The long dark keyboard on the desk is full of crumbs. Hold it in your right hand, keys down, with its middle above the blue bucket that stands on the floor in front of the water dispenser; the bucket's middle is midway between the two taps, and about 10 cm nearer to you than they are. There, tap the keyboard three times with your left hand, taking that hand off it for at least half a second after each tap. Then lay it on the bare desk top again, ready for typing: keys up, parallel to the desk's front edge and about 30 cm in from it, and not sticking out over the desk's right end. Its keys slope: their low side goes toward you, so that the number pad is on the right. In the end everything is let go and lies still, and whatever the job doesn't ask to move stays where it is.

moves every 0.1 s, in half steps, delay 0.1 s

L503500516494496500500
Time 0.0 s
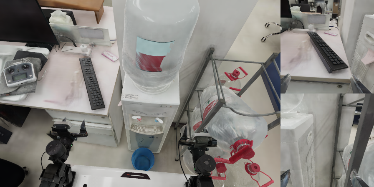C557 R573687330505504600600498495088 L425692341512515598599499488087

L504500532486494501500
L504486554482486499500
L507480570480482499500
L504482552488486499500
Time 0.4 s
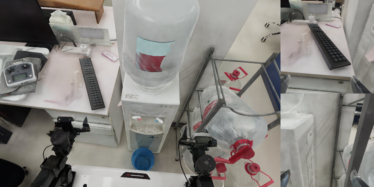C557 R573687330505504600600498495088 L427694350506532595600500493087

L502486552488486499500
L504494564478484500500
L503494550484488499500
L501500548482486499500
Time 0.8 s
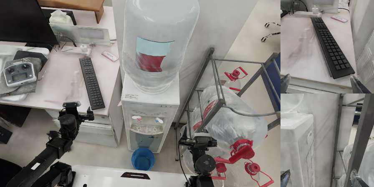C557 R573687330505504600600498495088 L428693360499542591600500501087

L504506560474484500500
L503504548480486499500
L501510548478486500500
L502512560472484500500
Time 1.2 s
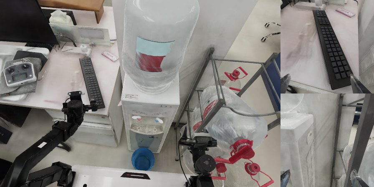C557 R573687330505504600600498495088 L430694370492556583600502509087

L501508548478486500500
L497514544478486502500
L496518556474484502500
L495514548478486502500
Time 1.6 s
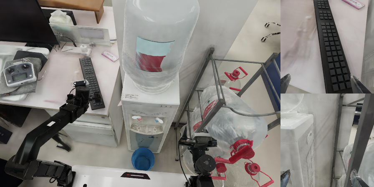C557 R573687330505504600600498495088 L431696382486568572599504516087

L495516546478486502500
L494520557474484502500
L493520549476484502500
L491526545476484504500
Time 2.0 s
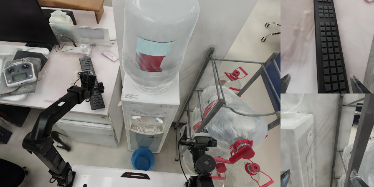C557 R573687330505504600600498495088 L432699393480578560597507523087

L493528549474486504500
L491528549476486504500
L490516523484490503500
L491514515488492501500
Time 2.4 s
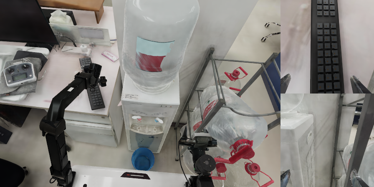C557 R573687330505504600600498495088 L432704403476584548595512528087

L491514521488492501500
L492518523488492501500
L491516515488494501500
L495510510492494501500
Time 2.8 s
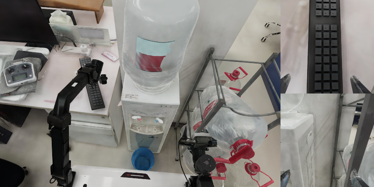C557 R573687330505504600600498495088 L432707408474587542594514530087

L495508508492494501500
L495508508494496500500
L492508507494496500500
L493506509494496500500
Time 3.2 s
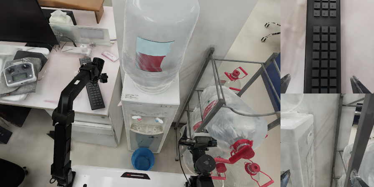C557 R573687330505504600600498495088 L431709410473588538594515532087

L494504506494496500500
L496504500
L496500496
L496498496
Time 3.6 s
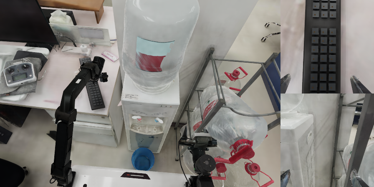C557 R573687330505504600600498495088 L431710411472589536593516532087

L496498496
L496498496
L496498496
L496498498
hold
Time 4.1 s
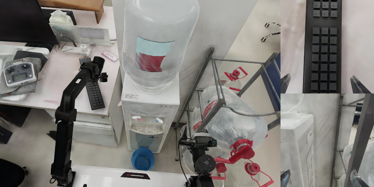C557 R573687330505504600600498495088 L431710411472589535593516533087

hold
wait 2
L498512502
L494524506502500502500
L489540513
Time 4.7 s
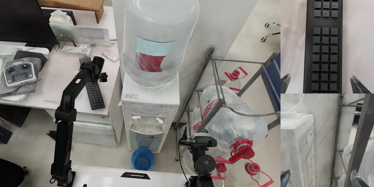C557 R573687330505504600600498495088 L430711411472589535593516533087

L487542517504502502500
L487540517
L493522513
L497518510
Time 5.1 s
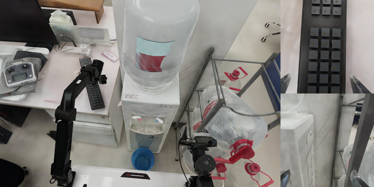C557 R573687330505504600600498495088 L428718413471588537593516534087

L495520508
L495524508
L495520508
L497516508
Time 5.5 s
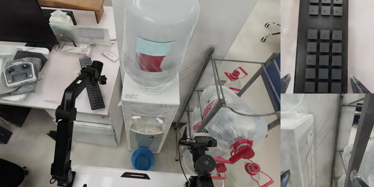C557 R573687330505504600600498495088 L427721415471588537593516534087

L497516508
L495514508
L497512508
L498506506
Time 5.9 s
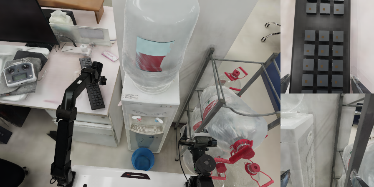C557 R573687330505504600600498495088 L426724416471589537593516534087

L500504504
hold
hold
R486494501496496500500 L500500502502502502460
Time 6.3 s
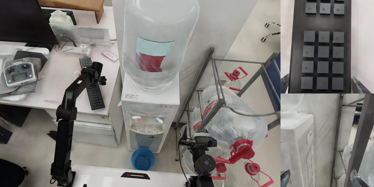C557 R573687330505504600600498495088 L426724416471589537593516534087

R472488504492492503500 L500500502502502502460
R454476505488488503500 L500500500500500500460
R442470506484488503500 L500498500500500500460
R464478502490494503500 L500498500500500500460
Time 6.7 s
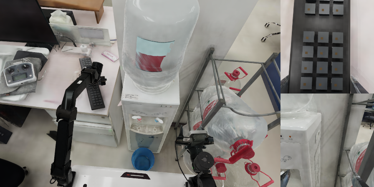C557 R563683331495512599600499505088 L426724416471588537593516533081

R468478502488494505500 L500484498
R454474505484490505500 L500470496
R446468506484486505500 L503444488502502498490
R456472505486490505500 L505420480508504495490
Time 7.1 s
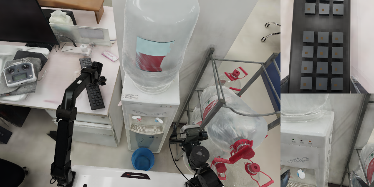C557 R554678332487520597599501513088 L427723414473590535593516532081

R462476503486492505500 L503406482512502497490
R464478502486492505500 L505402484520502495490
R464478502486492505500 L510408473522504493490
R462478503486490505500 L514410469521506491490
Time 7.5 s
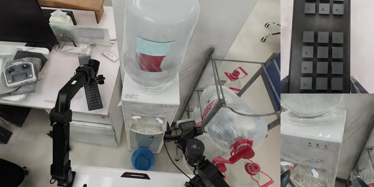C557 R546674332479528594598505520088 L428710407479590539595510530081

R476484502492494503500 L509430489520504495490
R474484502492492503500 L513434487523504490490
R466480502488490503500 L520434471527506486490
R458474503488488505500 L523422460529508484490
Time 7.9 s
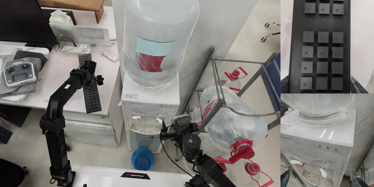C557 R540670333473534590596507526088 L430703399487588545597501526081

R456476501486488505500 L528418466535510482490
R452474501484486505500 L532426466535510480490
R458476501486488505500 L530438470531510480490
R456478501486488505500 L532440468533510478490
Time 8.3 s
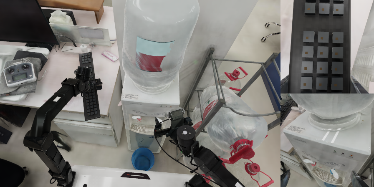C557 R532665334465541584594512533088 L435695388500583556597487518081

R452476501484486503500 L536438463534510476490
R460476501486488505500 L532440474533508480490
R458478501486488505500 L536440475535508478490
R450474503484486503500 L542440467536510473490
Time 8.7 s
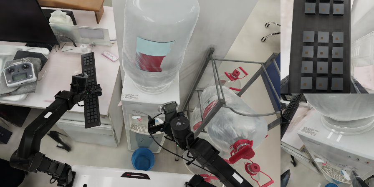C557 R523660335457547577590517539088 L440690378513575565596474510081

R458478501486488503500 L536444475533510478490
R458480501486488505500 L538442475534510476490
R450478503484486505500 L544440467536512471490
R458480501488488503500 L539444477532508476490
